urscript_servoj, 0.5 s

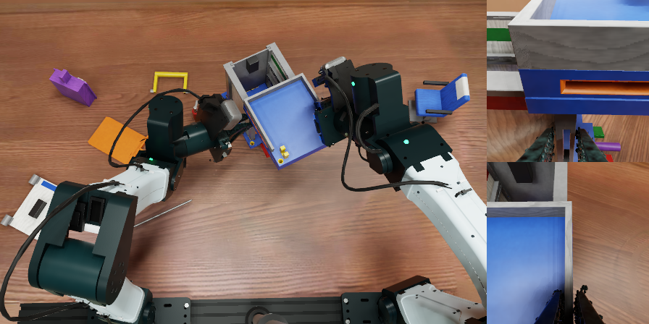R joints 20 77 61 -28 -5 -4, 361 -109 214, 64 31 -71, 43 -90 0, 5. L joints -13 100 39 37 49 18, 364 29 145, 41 -87 -27, -91 -42 0, 12. Camera 18 46 899, 33 -1 -95, -3 -100 0
servoj([0.3501, 1.3449, 1.0584, -0.4889, -0.0820, -0.0760]) # right
rq_move(241) # right
servoj([-0.2355, 1.7485, 0.6829, 0.6439, 0.8483, 0.3191]) # left
rq_move(221) # left

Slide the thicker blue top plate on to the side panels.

servoj([0.3515, 1.3772, 1.0933, -0.4961, -0.0793, -0.0753]) # right
rq_move(252) # right
rq_move(253) # left
